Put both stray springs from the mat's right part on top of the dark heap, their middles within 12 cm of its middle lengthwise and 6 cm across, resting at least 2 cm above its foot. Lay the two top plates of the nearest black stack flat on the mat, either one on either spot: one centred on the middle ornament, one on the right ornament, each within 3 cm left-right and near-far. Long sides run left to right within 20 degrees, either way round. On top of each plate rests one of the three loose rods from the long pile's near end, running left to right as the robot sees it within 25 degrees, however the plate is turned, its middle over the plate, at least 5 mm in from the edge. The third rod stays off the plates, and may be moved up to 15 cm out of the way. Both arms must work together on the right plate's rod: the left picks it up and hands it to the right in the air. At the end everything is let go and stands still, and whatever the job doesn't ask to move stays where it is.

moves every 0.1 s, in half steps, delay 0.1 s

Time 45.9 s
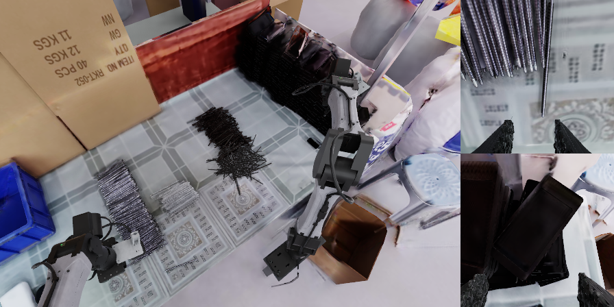C559 R613669400559574532549499413066 L420703276501600502548501412031

R508488503505502496500 L506512483489502498500
R503492502 L507508485491502499500
R502494501 L507504485493502500500
R500494500 L506504487494502499500
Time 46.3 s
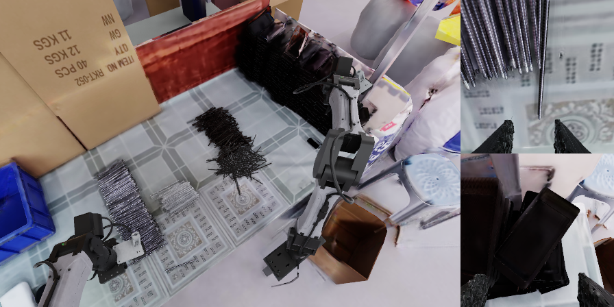C559 R614668401561572533548500412066 L420704275501600500548500412031

R500496500 L506504487494502499500
R500496500 L506502487494502499500
R500496500 L506502487494502499500
R500496500 L506502487494502499500
R509498501503508499500 L507518485494502499500
R515502502504516500500 L507532485494502499500
R527508505507528500500 L506542487
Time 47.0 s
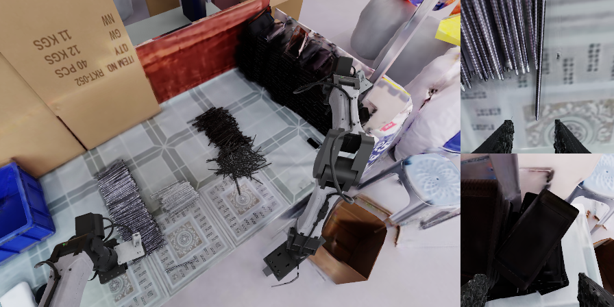C559 R615667402562571533546501411066 L421706273502600498548498412031

R537518502506540501500 L503542495
R543528496505548503500 L501536503
R545532488504554505500 L499530506
R545532481504556505500 L497526508
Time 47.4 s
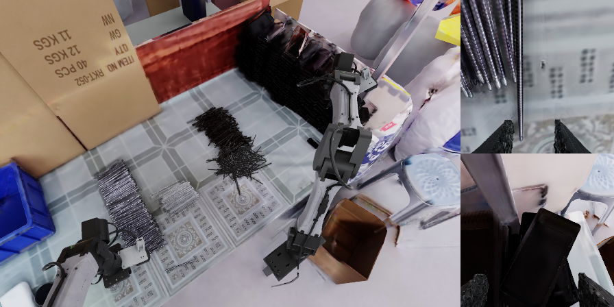C559 R621668406567569527531507405066 L422711272502600496548496412031

R544532478502556504500 L499524506
R542534474501554506500 L500524504
R538538472499550506500 L499526502
R533544469494538506500 L499526502501502503495
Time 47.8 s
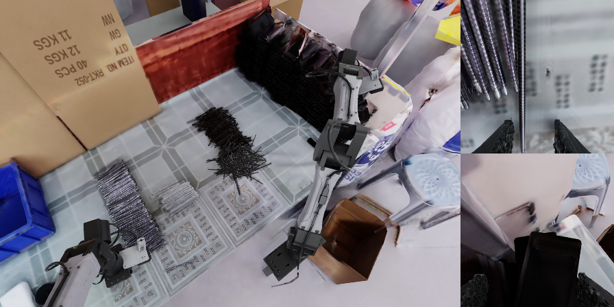C559 R630670409572568514504516401066 L422713272502600497548496412031

R529550469490526505500 L500526500499502502495
R514542466485516505500 L501524498499502502490
R502528473486510503500 L502524497498502499490
R495516478488506504500 L503524495498502499490
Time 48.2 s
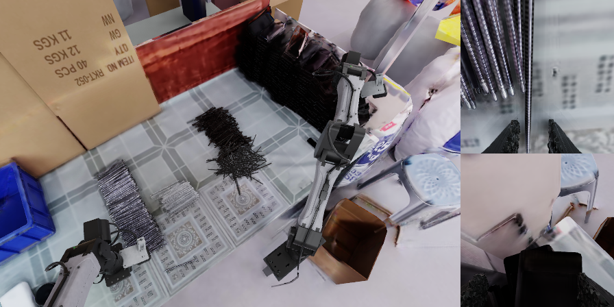C559 R635675407573568507494517402066 L421713273501600499548498412019

R492512479489504503500 L503522495497502498491
R492516479488502504500 L503520495498502499492
R492518479488502504500 L504520493496500500494
R492520479486502503500 L504520493496500500495
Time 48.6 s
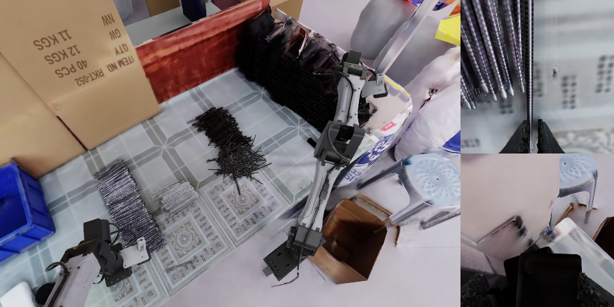C559 R635674407573568507493518402066 L421713273501600499547498412006

R490520478486502503500 L504522493496500500495
R491520476485502505500 L503520495
R491520476485502505500 L503520495
R491520476485502505500 L503498495
R492520479488502504500 L503476495
R492520479488502504500 L503454495497500498505
R492520479488502504500 L503438495
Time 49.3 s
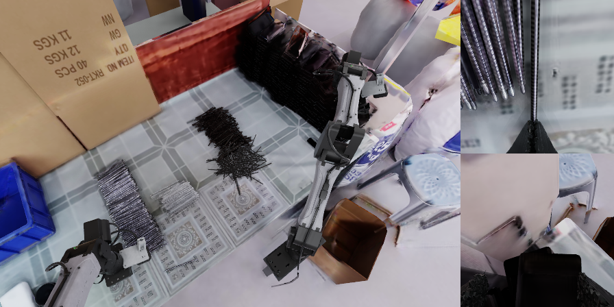C559 R635674407573568507493518402066 L422713273501600498547497412003

R490520478485502505500 L501428498
R490518478486502503500 L502430497500498500500
R490518478486502503500 L504438493
R492518479488502504500 L504448493
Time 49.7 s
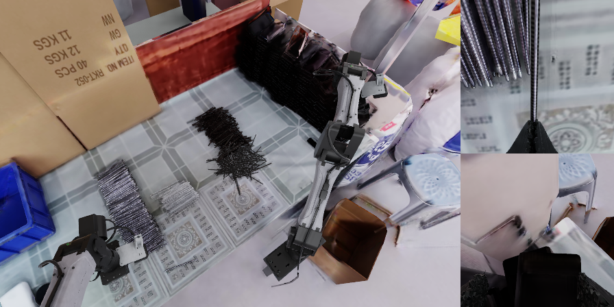C559 R635674407573568507493517402066 L421706274501600498547497412003

R492518479488502504500 L505454491
R490518478486502503500 L503454495500496500500
R490518478486502503500 L504454498
R490518478486502503500 L503454499
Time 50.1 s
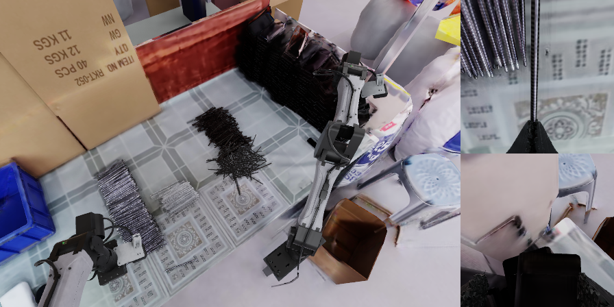C559 R635674407573568507493517402066 L421702273502600496547495412003

R490518478485502505500 L504454498504494500500
R490518478487502506500 L504460498504496500500
R491518480488502504500 L504464498
R492514486491502504500 L503470499
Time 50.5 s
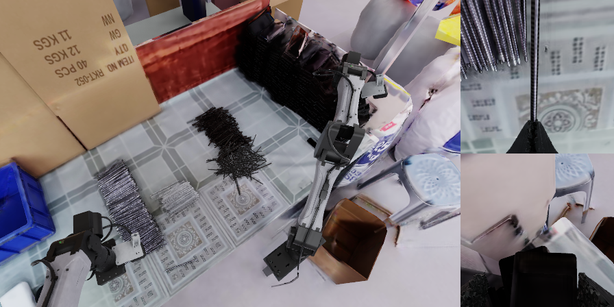C559 R635675406573569506493516402066 L421700273502600496548496412003

R494514487492502502500 L502472501
R494514487492502502500 L502472501
R495514490492502502500 L502472501
R493514489492502502500 L502472501
R493514489493500503500 L502472501
R495514490493500503500 L501472503
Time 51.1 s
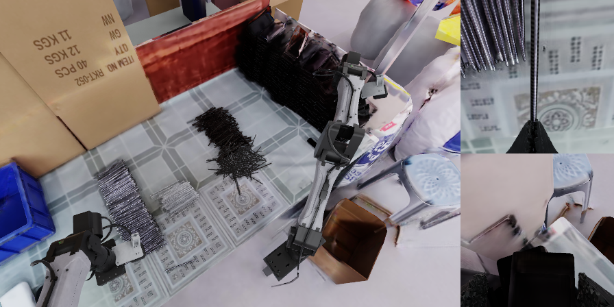C559 R635675406573569505492515401066 L421700272502600496548495412003

R493514489491500504500 L501476503
R494504491 L502486501
R494502491 L504494498
R495506492 L503494499
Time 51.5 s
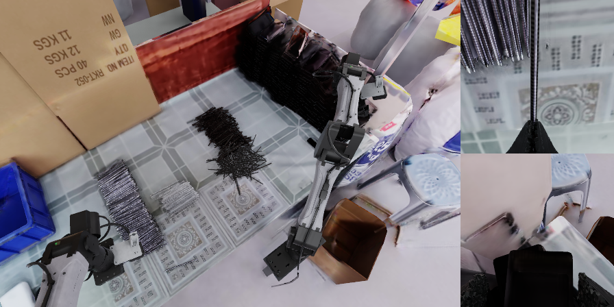C559 R634675406572569505492515401066 L421697273501600497548497413003

R494510491493500503500 L502494501
R494510491493500503500 L502494501
R494510491493500503500 L502494501
R494510491493500503500 L501494503
R494510491493500503500 L501494503
R494510491493500503500 L501494503
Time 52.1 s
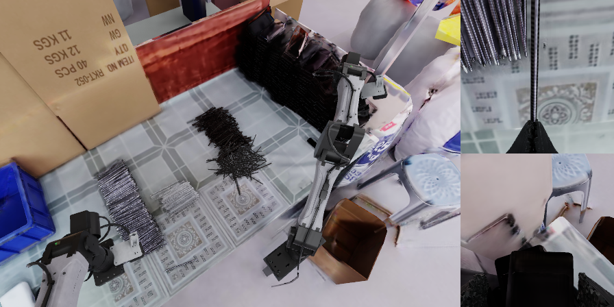C559 R634675406572569504492514401066 L421697272501600497549497413003

R495508492 L501496503
R496508495 L501496503
R497506498 L501496503
R497506498 L501496503
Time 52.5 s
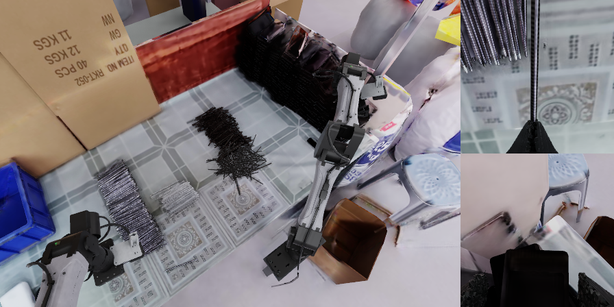C559 R634676405572569503492513401066 L421697272501600497549497413003

R498506499 L501496503
R498506499 L501496503
R498506499 L501496503
R497506501 L502496501
R498506499
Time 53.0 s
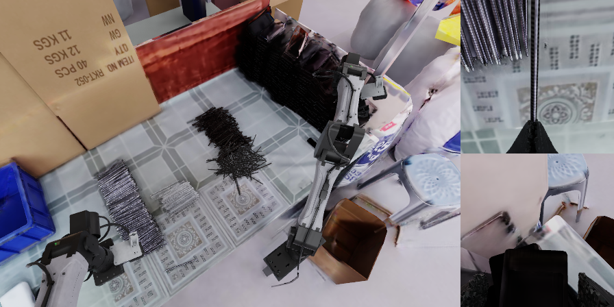C559 R634676405572569503492513401066 L421697273501600497549497413003

R498506499
R498506499
R497506501
R501508498503500507500
R504510498507500511500
R507516497515500521500
R510518495520498532500
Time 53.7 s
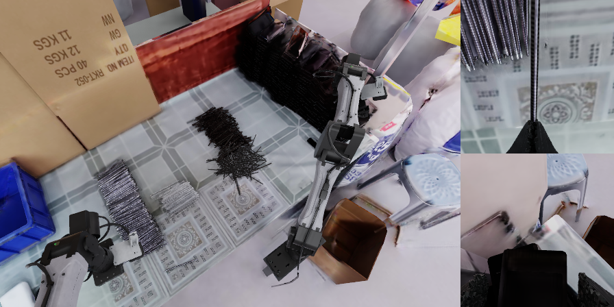C559 R634678404570571502492511401066 L421697273501600498549497413003

R510504499526498530500
R506482509531498526500
R499480509523496519500
R493480512519496512500
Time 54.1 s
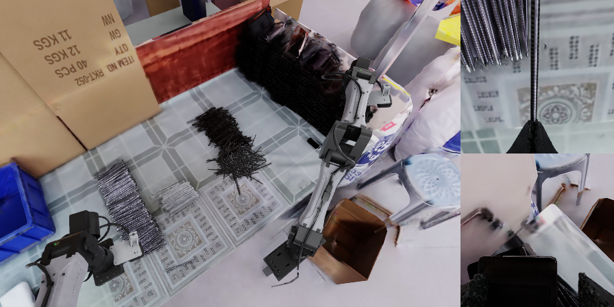C559 R637682402561579505489516402066 L421697273502600498549497413003

R494486513516496508500
R496490514515496507500
R498496515515496507500
R499500516513496506500
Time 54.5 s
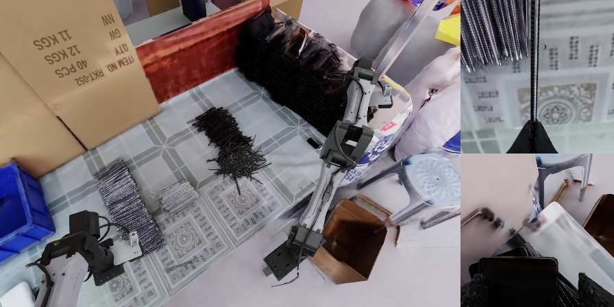C559 R637682402561579507489517402066 L421697273502600498549497413003

R500506514512496507500
R500508512509496508500
R499508509509496508500
R497508508507496507500
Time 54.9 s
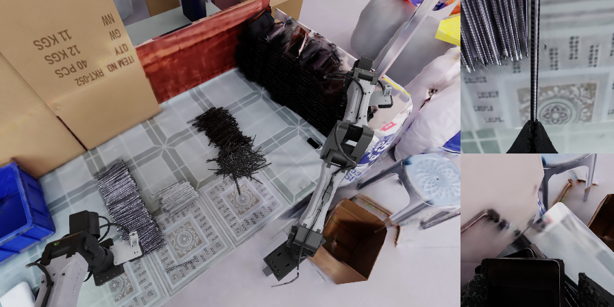C559 R638682404561579509489520403066 L421697273502600498549497413003

R497508505506496509500
R496506502504496509500
R496504500504496509500
R496504500504496509500
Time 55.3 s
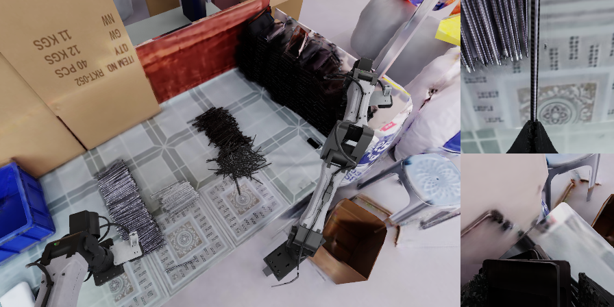C559 R638682404561578510489521403066 L421697273502600498549497413003

R496504500504496509500
R496504500504496509500
R496504500504496509500
R494504499502496508500
R495502497
R495500497
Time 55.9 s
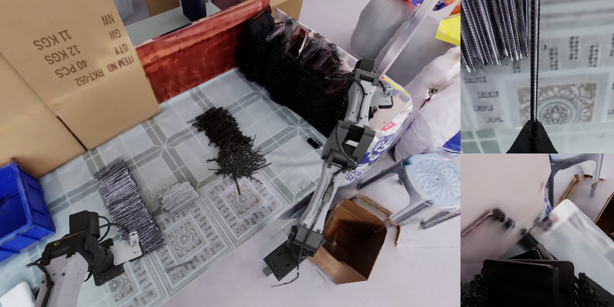C559 R638683405559580512489523403066 L421697273502600498549497413003

R495498497
R495498497
R495498497
R495498497
R495498497
R495498497
R495498497
R495498497
R495498497
R495498497
R495498497
R497498498
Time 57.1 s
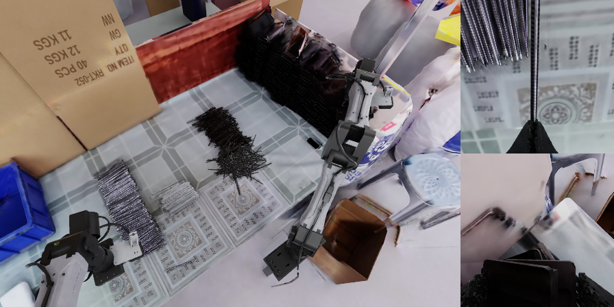C559 R638683405558580513489523403066 L421697273502600498549497413003

R497498498
R497498498
R496492495
R494484494
R494478491
R492472490
R494468494500500500508
R497466501500500500508
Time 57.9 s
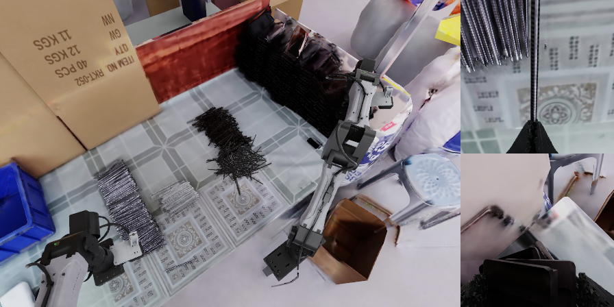C559 R638683404558581512490522403068 L421697273502600498549497413003

R500466504503500499505
R505478508
R504508505
R506512506
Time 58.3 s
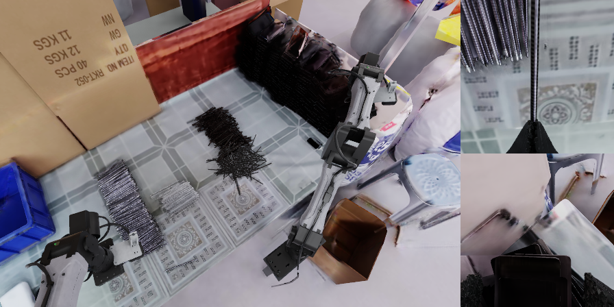C559 R636677403557581513490522403074 L421697273502600498549497413003

R508510510
R510510511
R509508512
R510508514
R510508514
R510508514
R510508514
R510508514
R510508514
R510508514
R510508514
R509508512
R510508514
R510508514
R509508512
R510508514
R510508514
R510508514
R510508514
R510508514
R510508514
R512510515507502497500
R515512514510500499500
R516514512512500503500
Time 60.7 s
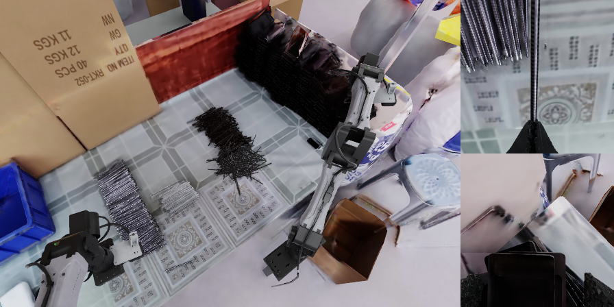C559 R636681402554583511490519402074 L421697273502600498549497413003

R519494519521498501500
R500500500500500500500
R500500500500500500500
hold
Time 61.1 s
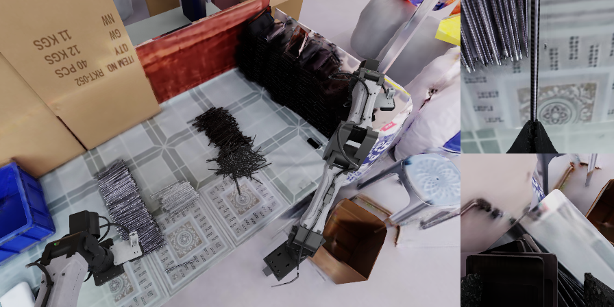C559 R636683401552584511490520403074 L421697273502600498549497413003

R500498507
R500498507
R503482514506500494506
R507464519512500491506
R513452525519500488500
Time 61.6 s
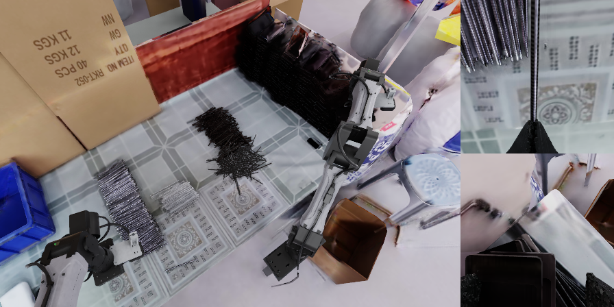C559 R636682401552584511490520403079 L421697273502600498549497413003

R514442530525500487500
R515444533526500488500
R518446539529500487500
R516456536525500490500
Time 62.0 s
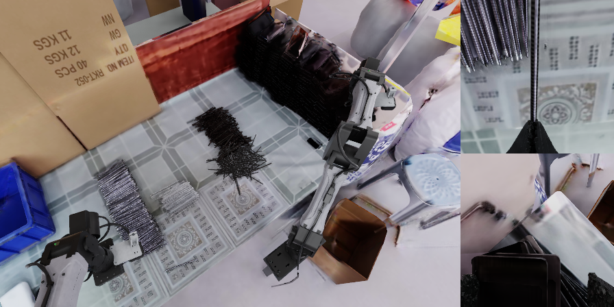C559 R637681403553584514490522403079 L421697273502600498549497413003

R512464531522500490500
R510468525518500490500
R509474520514500492500
R507474516513500494500
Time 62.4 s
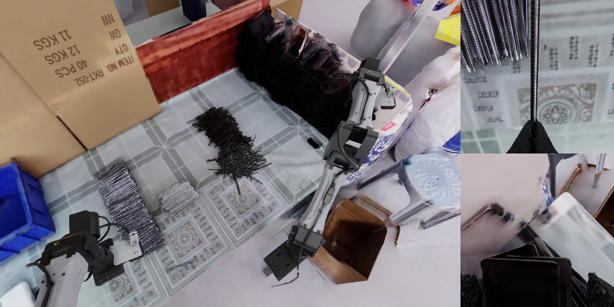C559 R637682404554583515490524403079 L421697273502600498549497413003

R507478516513500494500
R506480513510500495500
R506482513510500495500
R507476516511500493500
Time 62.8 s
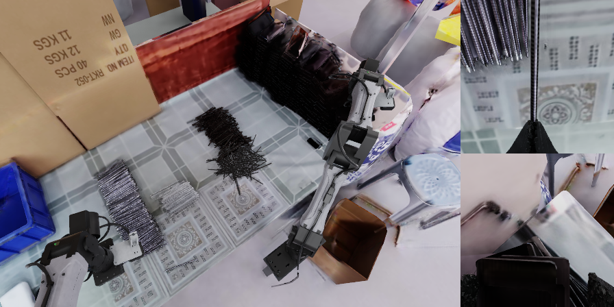C559 R637683404553583515490523403079 L421697273502600498549497413003

R507476516511500493500
R507476516513500494500
R507476516513500494500
R507476516513500494500
R508470517513500494500
R508470517514500492500
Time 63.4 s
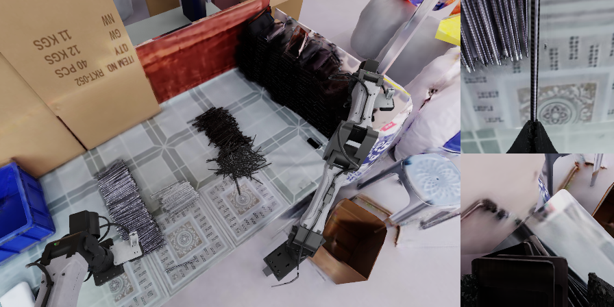C559 R637684403553584514490522403079 L421697273502600498549497413003

R508468517514500492500
R508468517514500492500
R508468517514500492500
R508466517514500492500
R508468517514500492500
R508466517514500492500
R508466517514500492500
R508468517514500492500
R508468517514500492500
R508466517514500492500
R508468517514502492500
R508468517514502492500
R508466517514500492500
R508466517514502492500
R508468517514502492500
R508466517514502492500
R508466517514500492500
R508466517514502492500
R508468517514502492500
R508468517514502492500
R508468517514502492500
R508466517514502492500
R508468517514502492500
R508468517514502492500
R508468517513502494500
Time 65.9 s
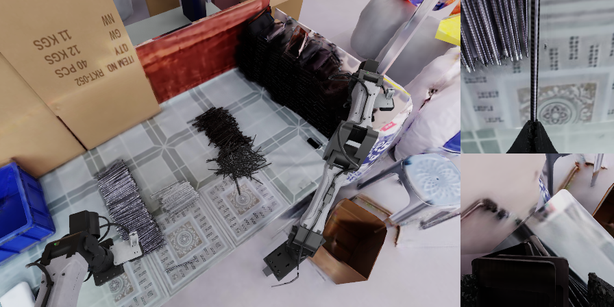C559 R637684403553584514491522403079 L421697273502600498549497413003

R507468516513502494500
R507468516513502494500
R508470514513500494500
R508470514513500494500
R509468520516502493500
R511466523517502492500
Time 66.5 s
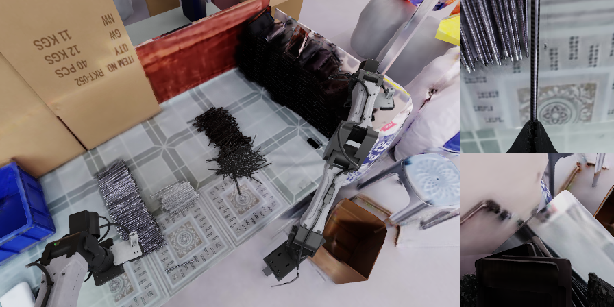C559 R637683404553583515491523403079 L421697273502600498549497413003

R514462527520500491500
R514462527520500491500
R510466522517502492500
R507468516513502494500
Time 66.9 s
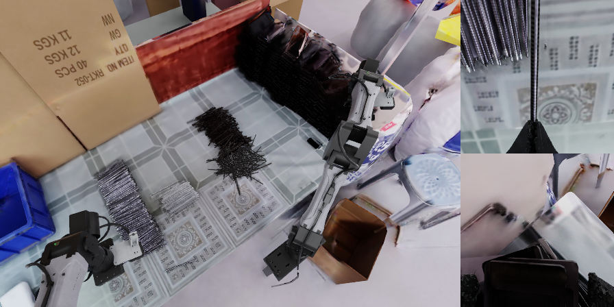C559 R638683405554582517491526404079 L421697273502600498549497413003

R506470513513502494500
R506470513513502494500
R506470513513500494500
R506470513513502494500
R506470513511502493500
R506470513510502495500
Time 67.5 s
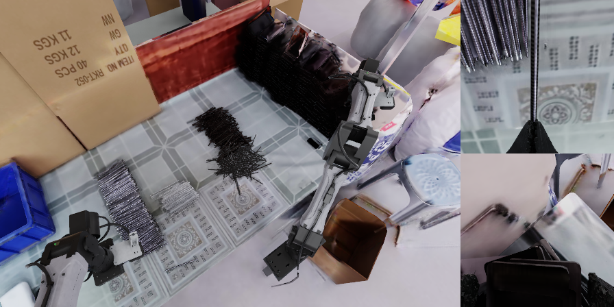C559 R638683405554582517491526404079 L421697273502600498549497413003

R506470513513502494500
R506468513513502494500
R505472510510502495500
R505470510510500495500
R505472510510502495500
R505470510510502495500
R505470510510502495500
R504472512510500495500
R505470510510500495500
R505472510510502495500
R505472510510502495500
R505472510510502495500
R505472510510502495500
R505472510510502495500
R505472510510500495500
R505472510510500495500
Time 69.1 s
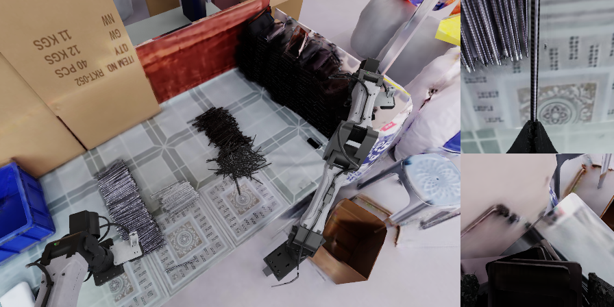C559 R638682406555582518491527404079 L421697273502600498549497413003

R504474509510500495500
R503478507508500495500
R502484504507500497500
R501492503
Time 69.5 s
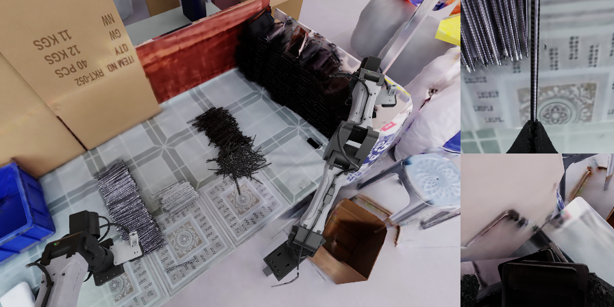C559 R639680407556580521492530405079 L421697273502600498549497413003

R502496501
hold
hold
R499494497
R498494496
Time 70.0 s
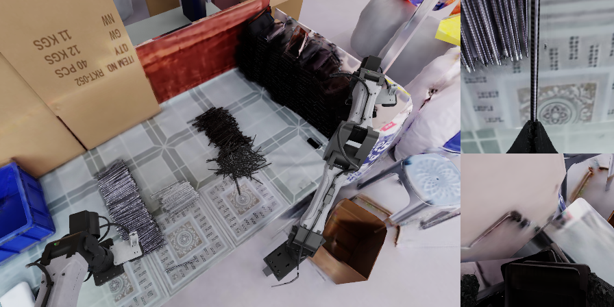C559 R639679407556580521492531405079 L421697273502600498549497413003

R497498493500500500500
R497504493497502501500
R497512493
R497518493493500503500
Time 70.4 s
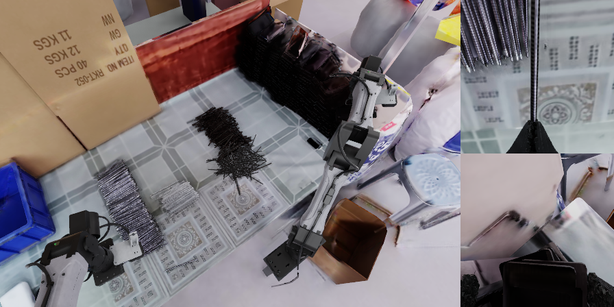C559 R638679406556580521492531405079 L421697273502600498549497413003

R497520493493500503500
R497516493
R497516493
R497514493
R497516493
R497516493
R497516493
R497516493
R497516493
R499514494
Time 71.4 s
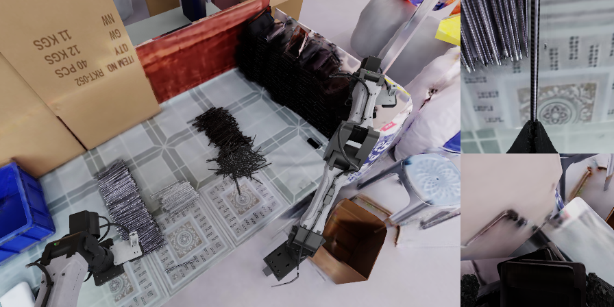C559 R638680406556580520492530405079 L421697273502600498549497413003

R498512496
R498510496
R498510496
R498510496
R498510496
R498510496
R498510496
R499510497
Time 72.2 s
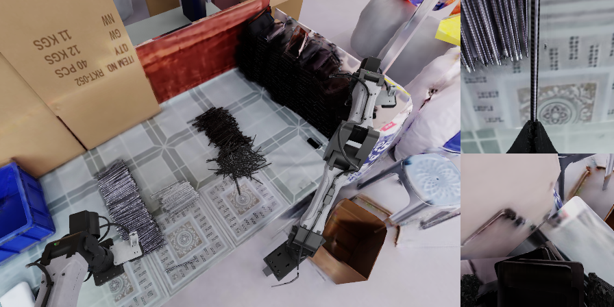C559 R638680406556581520491529405079 L421697273502600498549497413003

R499510497
R499508497
R499508497
R499510497
R499510497
R499508497
R499508497
R499508497
R500514496
R503520492496502502500
R503520492496502502500
R506516494496502502500
R506518494
